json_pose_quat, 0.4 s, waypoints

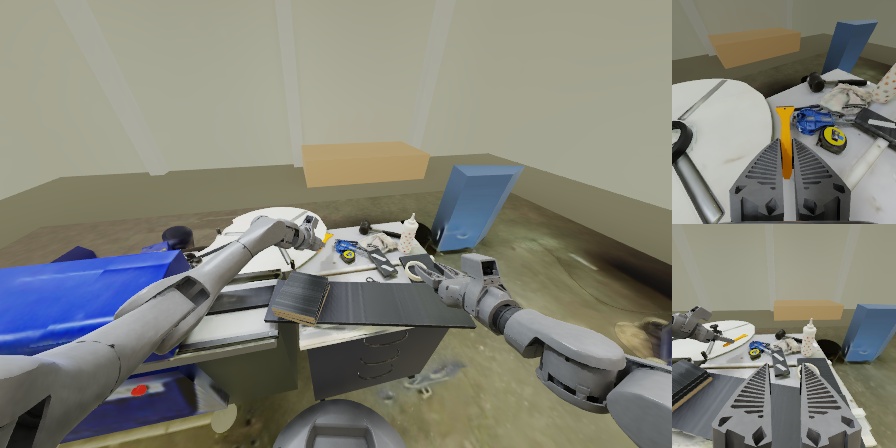R 473 -247 243, 89 16 -42, 17 -99 0, 54. L 751 109 86, 67 -25 -70, -36 -93 0, 19. Base. Camera 55 23 682, 82 2 -57, 3 -100 1
{"right": {"position": [0.473, -0.247, 0.243], "rotation": [0.047, -0.841, -0.072, -0.534], "gripper": 0.054}, "left": {"position": [0.751, 0.109, 0.086], "rotation": [0.069, 0.907, -0.168, 0.381], "gripper": 0.019}, "base": [0.000, 0.000, 0.000]}

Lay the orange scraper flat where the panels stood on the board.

{"right": {"gripper": 0.055}, "left": {"position": [0.685, 0.059, 0.105], "rotation": [0.073, 0.903, -0.186, 0.380], "gripper": 0.000}}
